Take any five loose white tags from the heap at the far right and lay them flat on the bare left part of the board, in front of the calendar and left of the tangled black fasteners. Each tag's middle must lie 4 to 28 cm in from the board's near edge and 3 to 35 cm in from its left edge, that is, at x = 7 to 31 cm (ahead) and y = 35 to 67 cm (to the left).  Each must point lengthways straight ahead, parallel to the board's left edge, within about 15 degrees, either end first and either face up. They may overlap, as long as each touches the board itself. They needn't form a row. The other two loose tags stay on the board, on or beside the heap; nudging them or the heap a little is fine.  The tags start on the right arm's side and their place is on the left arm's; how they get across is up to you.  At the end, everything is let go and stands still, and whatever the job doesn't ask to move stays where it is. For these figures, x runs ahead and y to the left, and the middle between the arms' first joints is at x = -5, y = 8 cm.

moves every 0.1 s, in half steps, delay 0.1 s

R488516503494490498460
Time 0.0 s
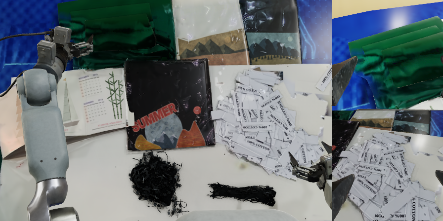C576 R600802298478558578596499528102e629709165 L432802389520558579597499477101e436756241

R476530507490478496460
R463550514486464493460
R451570514479454489476
R451576518477450485488
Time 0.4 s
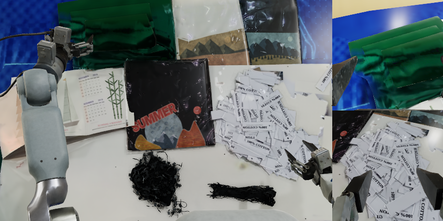C576 R592812299463568563586499551052e636712178 L432802389520558579597499477101e436756241

R453574520479450485495
R453576520483450483500
R457578520485450481500
R465568518487458485500
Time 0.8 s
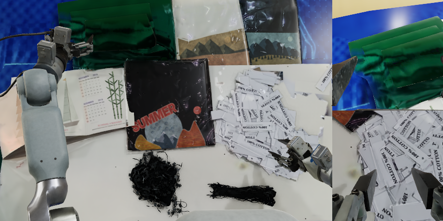C576 R583826301454579540565499576047e642719198 L432802389520558579597499477101e436756241

R473560521489466486500
R484548511491476488500
R492534510496484492500
R500518504498492496500
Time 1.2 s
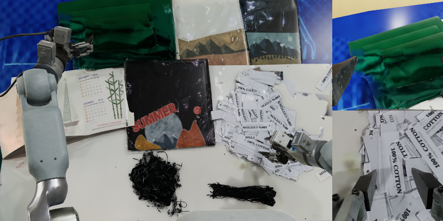C576 R578838303455586523544500590047e640728212 L432802389520558579597499477101e436756241

R500506502
hold
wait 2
R500506500
R500512500
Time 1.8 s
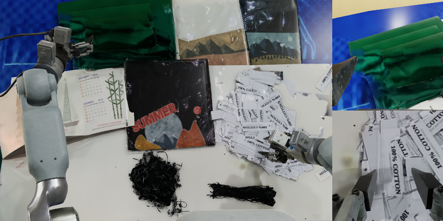C576 R578839303455587522543500590047e639729214 L432802389520558579597499477101e436756241

R500512500
R500512500
R500512500
R500510498
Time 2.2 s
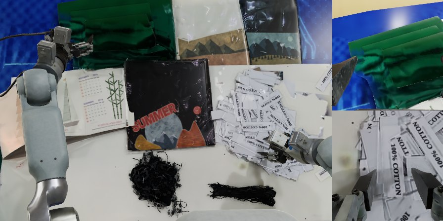C576 R578842303455587522543500590047e638730214 L432802389520558579597499477101e436756241

R502512500
R500514502
R500512502
R500510502
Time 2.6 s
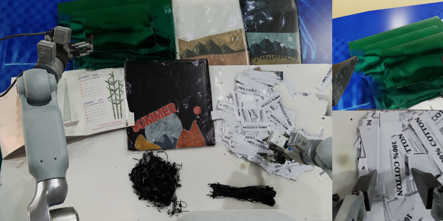C576 R577844303455587522543500590047e637732214 L432802389520558579597499477101e436756241

R502512502
R502512500
R502512500
R500514502
